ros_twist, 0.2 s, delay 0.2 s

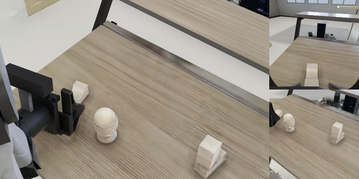R 249 243 25, 95 24 -20, 26 -97 4, 60. Camera -12 -177 593, 50 45 -74, 66 -75 0

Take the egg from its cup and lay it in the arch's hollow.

twist: {linear: {x: -0.022, y: -0.064, z: 0.124}, angular: {x: -0.11, y: 0.64, z: 0.18}}
gripper: {position: 0.060}
